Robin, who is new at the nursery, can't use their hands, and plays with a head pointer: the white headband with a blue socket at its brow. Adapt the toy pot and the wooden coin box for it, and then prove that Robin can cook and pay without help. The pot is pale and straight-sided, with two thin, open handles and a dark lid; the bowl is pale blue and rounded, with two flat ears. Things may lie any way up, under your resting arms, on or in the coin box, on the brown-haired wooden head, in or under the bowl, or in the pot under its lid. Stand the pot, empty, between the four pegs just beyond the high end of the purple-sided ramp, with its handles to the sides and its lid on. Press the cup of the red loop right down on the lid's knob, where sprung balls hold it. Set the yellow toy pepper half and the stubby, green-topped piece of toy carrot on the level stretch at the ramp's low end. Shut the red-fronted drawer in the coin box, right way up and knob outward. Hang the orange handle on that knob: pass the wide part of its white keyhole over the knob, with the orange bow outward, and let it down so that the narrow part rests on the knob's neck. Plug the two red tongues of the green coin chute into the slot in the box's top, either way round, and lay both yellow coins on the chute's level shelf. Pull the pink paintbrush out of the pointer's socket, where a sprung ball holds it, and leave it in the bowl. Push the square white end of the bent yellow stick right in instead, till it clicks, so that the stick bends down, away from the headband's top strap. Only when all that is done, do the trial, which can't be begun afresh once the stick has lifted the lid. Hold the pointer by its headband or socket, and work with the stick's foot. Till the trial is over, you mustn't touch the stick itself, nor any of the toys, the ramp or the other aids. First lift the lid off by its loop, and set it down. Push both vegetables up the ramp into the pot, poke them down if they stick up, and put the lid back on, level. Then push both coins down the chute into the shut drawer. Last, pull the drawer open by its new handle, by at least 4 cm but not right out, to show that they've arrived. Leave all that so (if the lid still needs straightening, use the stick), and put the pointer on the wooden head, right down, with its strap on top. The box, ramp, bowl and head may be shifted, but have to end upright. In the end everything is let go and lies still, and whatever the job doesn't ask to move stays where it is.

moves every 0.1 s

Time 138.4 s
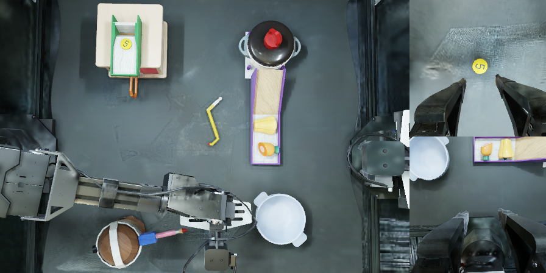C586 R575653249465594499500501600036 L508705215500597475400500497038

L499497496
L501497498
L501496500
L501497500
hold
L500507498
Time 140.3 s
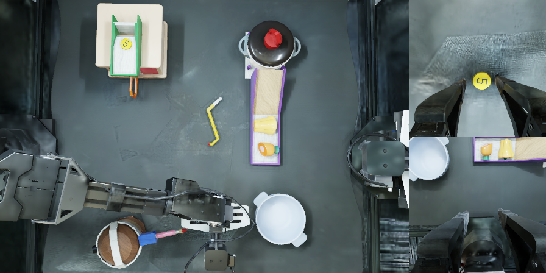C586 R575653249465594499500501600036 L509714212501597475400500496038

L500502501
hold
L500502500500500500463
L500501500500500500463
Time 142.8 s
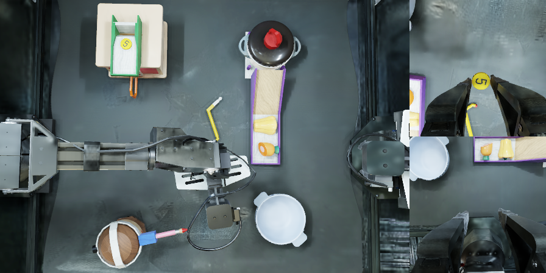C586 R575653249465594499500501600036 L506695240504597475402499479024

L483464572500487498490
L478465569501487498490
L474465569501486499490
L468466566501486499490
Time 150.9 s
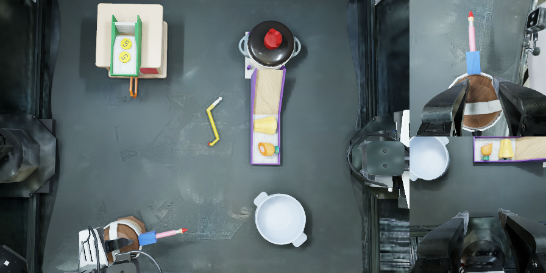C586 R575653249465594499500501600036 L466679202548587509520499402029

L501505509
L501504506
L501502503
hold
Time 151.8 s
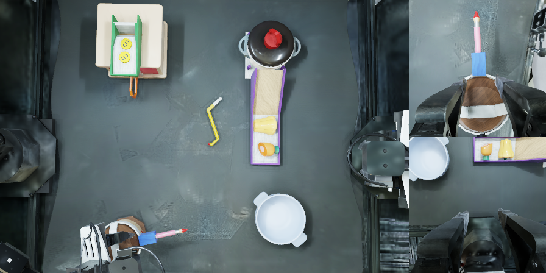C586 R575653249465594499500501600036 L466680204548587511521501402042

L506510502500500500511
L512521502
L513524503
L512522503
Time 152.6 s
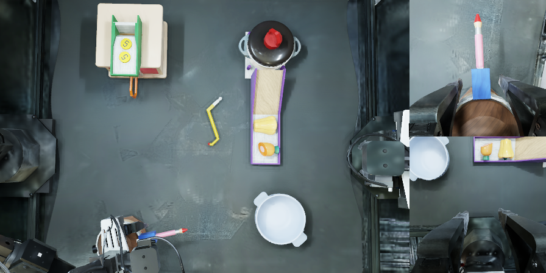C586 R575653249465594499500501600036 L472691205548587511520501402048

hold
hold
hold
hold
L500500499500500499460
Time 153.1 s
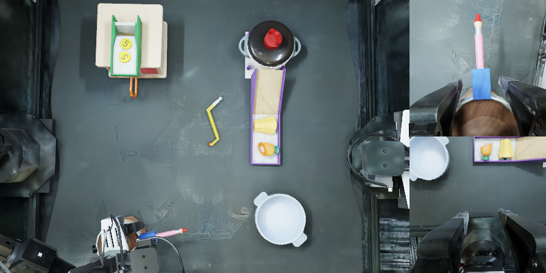C586 R575653249465594499500501600036 L472691205548587511521501402041

L500500499500500499460
L500499500500500499467
L499500499500500500479
L499499498500500500479
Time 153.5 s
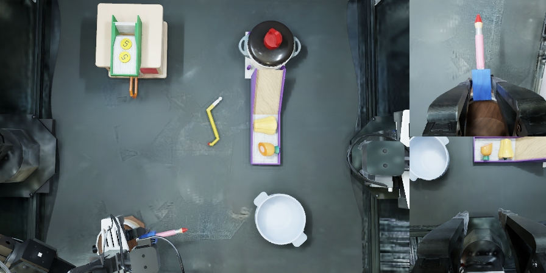C586 R575653249465594499500501600036 L473691206548587511521501402022

L499500499500500500479
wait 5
R493498500500504500490 L500483500
R485496500499508501490 L500467499
R478493499498511501495 L501454497
R473490497498513503500 L502450497499501499490
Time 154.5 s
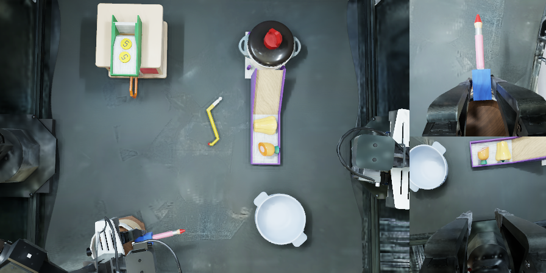C586 R570653250466594502512502599027 L472682206547587513521503402022

R469490496497514503500 L509458500501502497490
R466489494497515504500 L515467503502503496490
R465490494497515505500 L531477513509507493490
R466490492497514505500 L547481523515510490490
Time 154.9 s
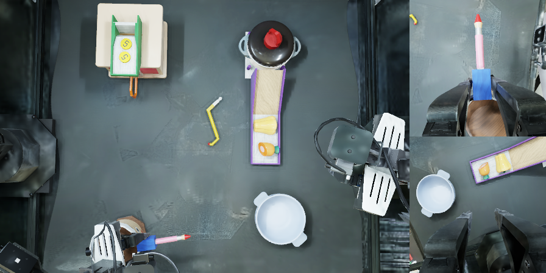C586 R559650248464593505532507595027 L477673208552584516514510401022

R470492492497512505500 L562484535523512489490
R473494492497510504500 L569485541527514489490
R478496494498507504500 L571484545531516490490
R482496495499506504500 L571483548533516491490
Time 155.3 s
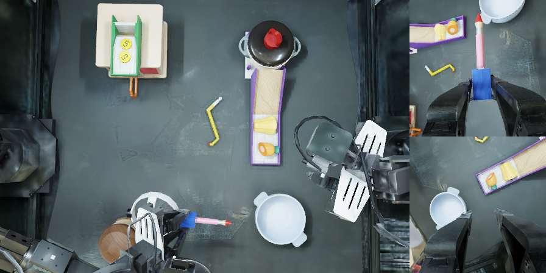C586 R550650247462592507543511589027 L498670222564570531497543410022

R487498496499504503500 L568484551535517494490
R490499497499502503500 L567484552537517496490
R491501499 L564485555538516498490
R493504500 L561486555539516500490
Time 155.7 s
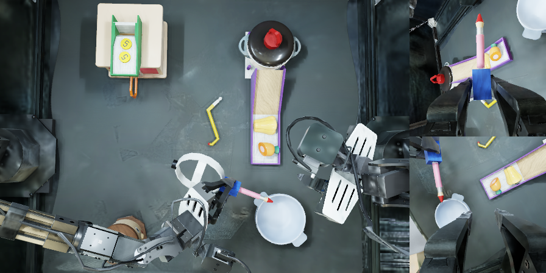C586 R546651246460591507545513588027 L520668239574552543479578441022

R494508501 L551489550535514502490
R495513502 L543490544531511502490
R496509502 L527489527518506500490
R499505502 L514489513507503498490
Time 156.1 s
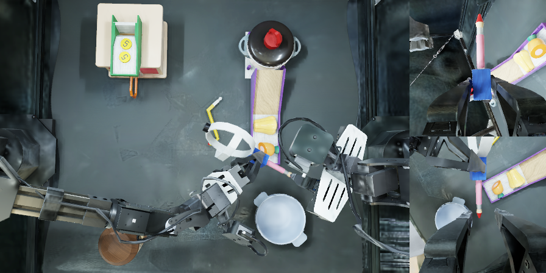C586 R544655246459591507545513588027 L531668252577541548469591473022

L507489504
L504491502
L504490504
L503491504
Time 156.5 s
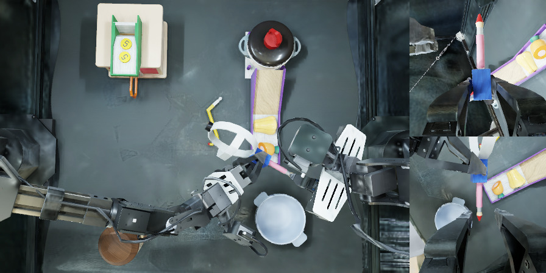C586 R544655246460591507545513588027 L532667252578540548470592474022

R502499501 L503492504
L502495504
L501495504
L500498501
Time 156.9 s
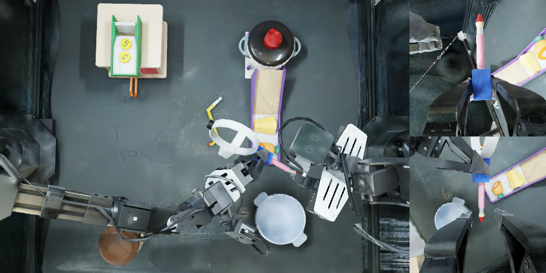C586 R544655246459591507545513588027 L533666253578539548471592473022

hold
L500498500
R495513501500501500500 L500498499
R490526502
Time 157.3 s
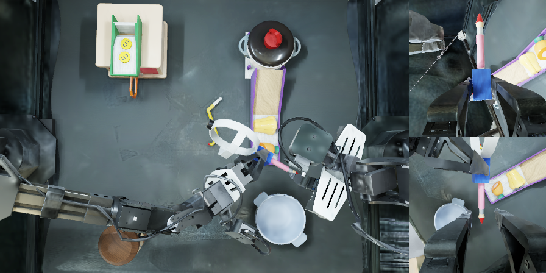C586 R544657246459591507545513588027 L533666253578539548471592473022

R488530502
R488528503 L500497499
R490522502 L500498500
R492518502 L500498499
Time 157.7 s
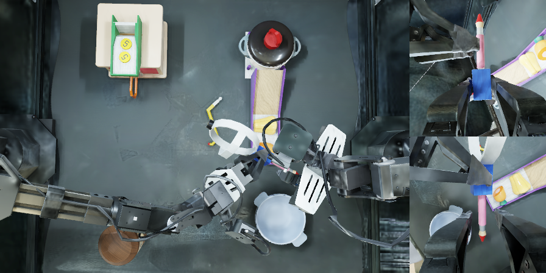C586 R540666247459591508546513588027 L533666253578539548471592473022

R495511500
R497505500
R499503500
hold
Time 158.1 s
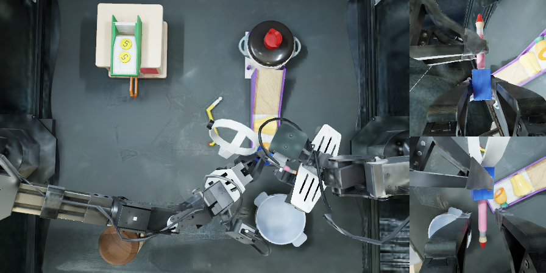C586 R539667247459591508546513588027 L533666253579539548471592473022

R499502500
hold
hold
hold
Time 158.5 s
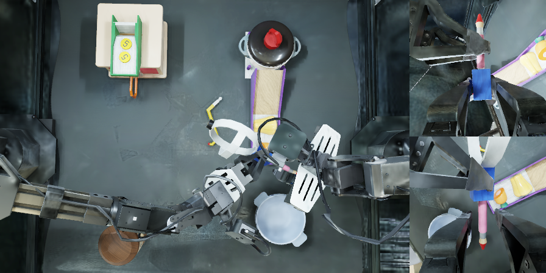C586 R539668247459591508546513588027 L533665253579539548471592473022

hold
hold
R500500500501501500473
R500501500500501500473
R500500499500500500486
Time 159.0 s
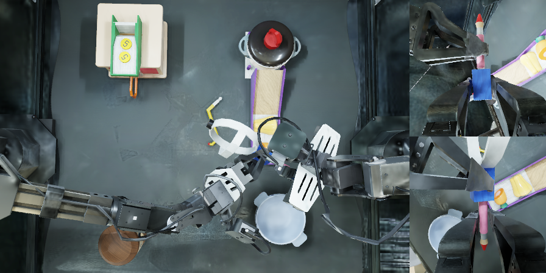C586 R539668247459591508547513587010 L533665253578539548471592473022

R501500499500499500491
R501500499500499500491
R501500499500500500491
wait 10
R503500497 L499499503500499500490
R505502493499499499491 L499500505
R509503493 L497499505500498500490
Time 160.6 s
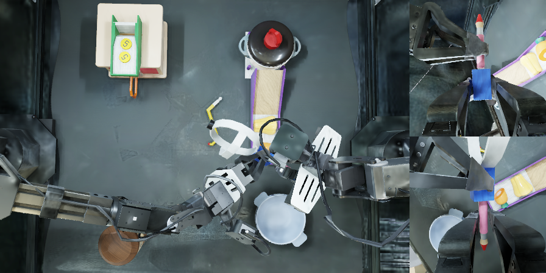C586 R539667247458590508547514587010 L533665252579539548471592473022

R512503493 L494501507
R514504492 L492499507
R512504493 L490500508
R510503494500500500491 L490500508
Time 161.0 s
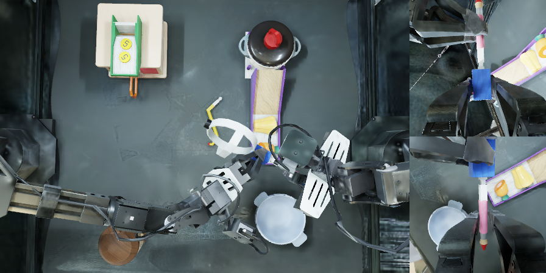C586 R544668244459591507546514588010 L532665253578539549472592473022

R510503494 L491500507
R510502494 L491502506500500501490
R509501495 L490504507
R506501496 L492504507
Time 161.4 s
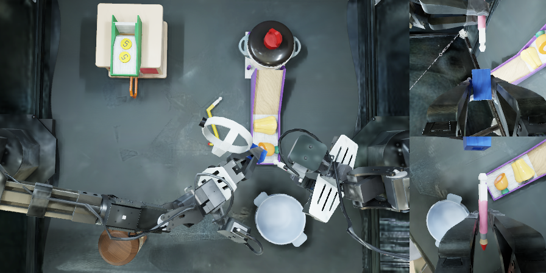C586 R547669242459591507546514588010 L529663254579538548472592473022

R502501498 L495504507
L497505506
L497505505
L497505506
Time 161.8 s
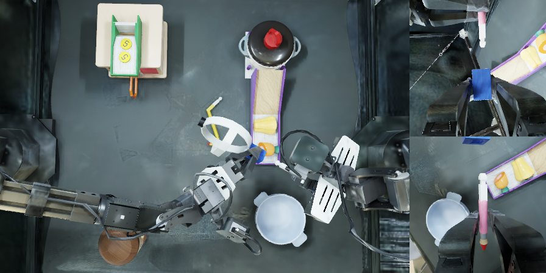C586 R548669242459591507546514588010 L529664254579538548472592473022

L497506506
L498504506
L499502504
L499501503
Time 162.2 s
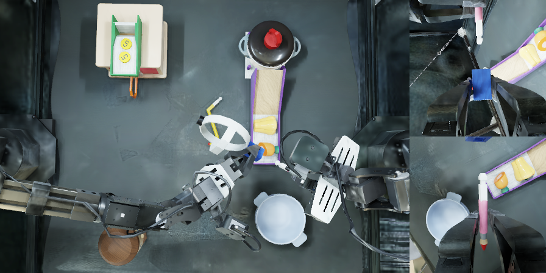C586 R548669242459591507546514588010 L528665255578539549471592473022

L500500502
hold
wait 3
R507501496 L492495497
R516502491 L483491496
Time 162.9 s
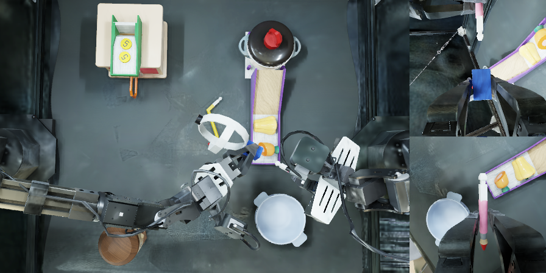C586 R549669241459591507546514587010 L527664256578539549471592473022

R517505487502497499491 L474487492
R513506487502494498491 L470487490
R504513480504486496491 L464486488
R498518474505478494491 L460488489
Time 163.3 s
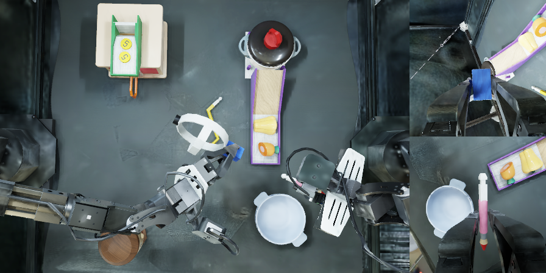C586 R552672235461592506536510593010 L516658254578538549473592472022

R493527463506468491491 L455488491
R489530455506463491491 L452491494
R488531455504465493491 L453496496
R490531457503467493491 L455499497501502502490
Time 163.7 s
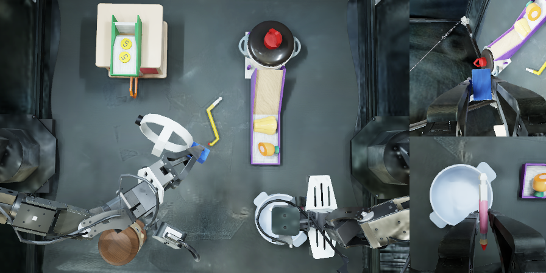C586 R549684221471596498493500600010 L499653254578538549473592471022

R494527469502477495491 L459503498501502502490
R496521478501485498491 L463504498501502502490
R497521488499493500491 L468506499502501503490
R498523494499497500491 L472507499502501503490
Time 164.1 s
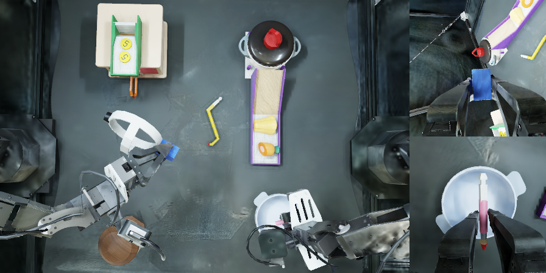C586 R547693214474597495476499597010 L486651255579538549474592471022

R500517499 L483509498502501503490
R502508500 L494509496501501503490
R502502501 L499508496501501503490
R503501502 L501508496502501503490
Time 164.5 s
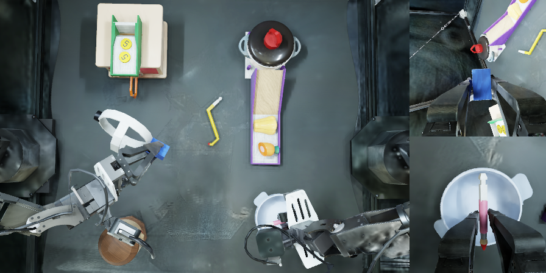C586 R547696213475597494475499597010 L483652255579538549474592471022

R502501501 L501508496502501503490
R502501501 L501508495502502503490
L501507496502501502490
L501505496
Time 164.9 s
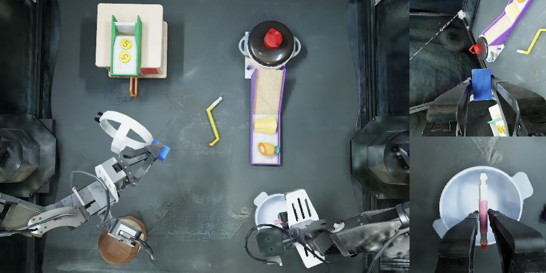C586 R548696214475597495475499597010 L483653255578539548472592473022

L501503498
hold
hold
hold
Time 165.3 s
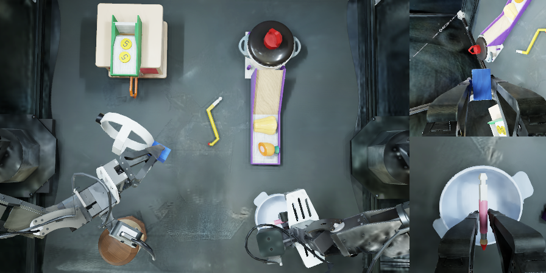C586 R548696214475597495475499597010 L483654254578539549471592473022

hold
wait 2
R500514501
R500528501501501500491
R499532501
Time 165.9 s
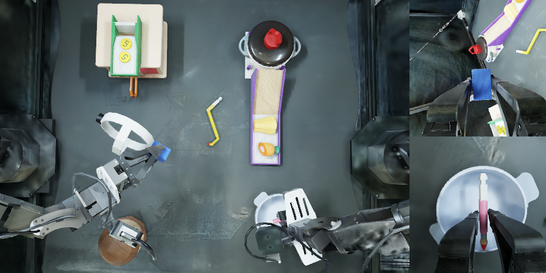C586 R547701214474597494475499597010 L483654254578539549471592473022

R501529500
R501518500
R501509500
R501504500
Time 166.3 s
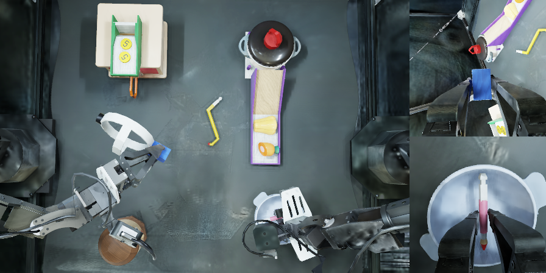C586 R547707214474596495476499597010 L483654254578539549471592473022

R501503500
R501503500
R502503500
R501502500
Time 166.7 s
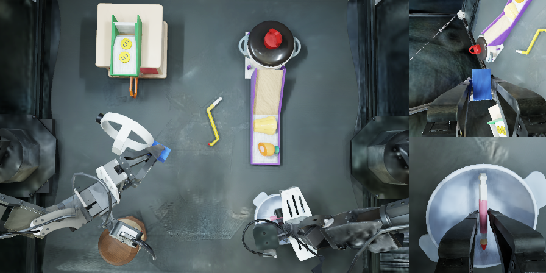C586 R547707214475597495476499597010 L483654254578539549471592473022

R501502500
hold
hold
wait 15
R500500500500500500525
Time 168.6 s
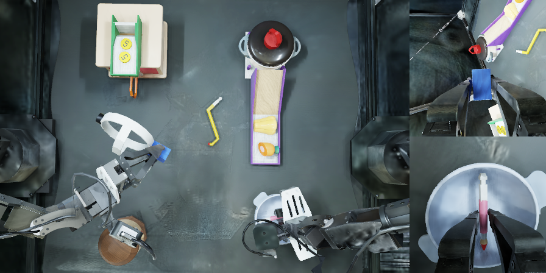C586 R548707214475597495476498597012 L483654254578539549471592473022

R500500500500500500525
R500500499500500500519
hold
hold
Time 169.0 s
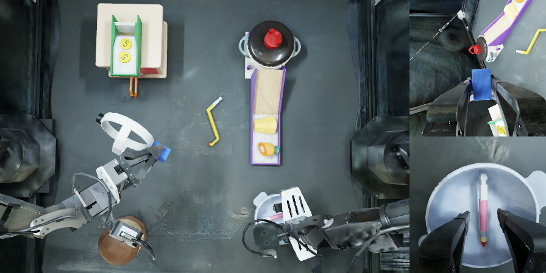C586 R548707214475597495476498597033 L483654254578539549471592473022

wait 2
R502488501
R505475501500499500500
R504460500
R501452498
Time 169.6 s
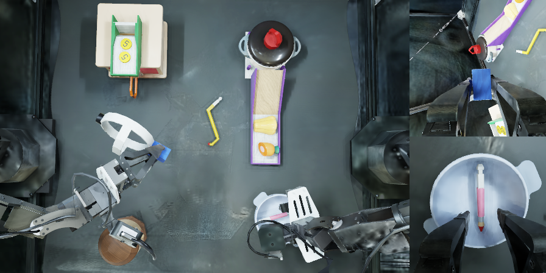C586 R550700215477597497476498597033 L483654254578539549471592473022

R498455498
R496460499499501502500
R483469505498509500500
R473476511497517499500
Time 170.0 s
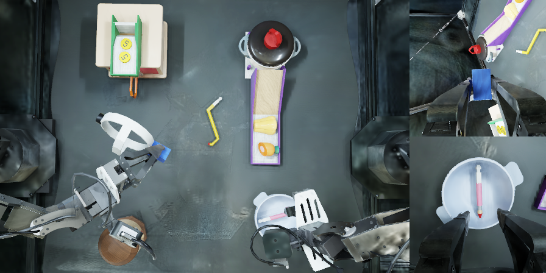C586 R549689215477597497481499598033 L483654254578539549471592473022

R456485525497529497500
R445490536496537495500
R441494545496540494500
R441496551496541495500
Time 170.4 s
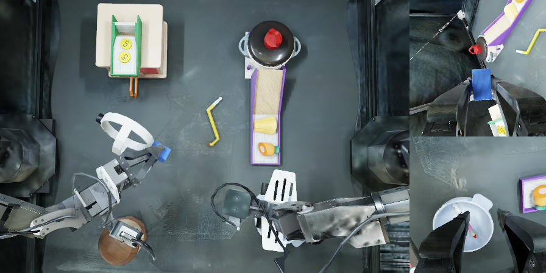C586 R532687227484599502524502597033 L483654254578539549471592473022

R446498556496540495500
R450499560496539496500
R456500563496538496500
R460501567496537496500
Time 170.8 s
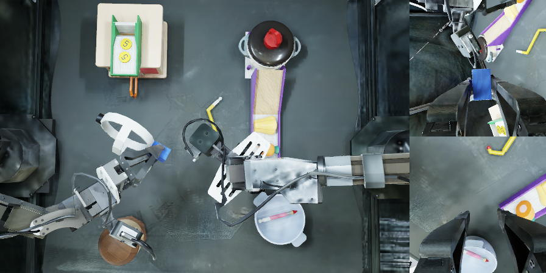C586 R516689248493600503567502575033 L483654254578539549471592473022

R466502570497536497500
R471504571497535497500
R478504563497530499500
R484504555498524499500
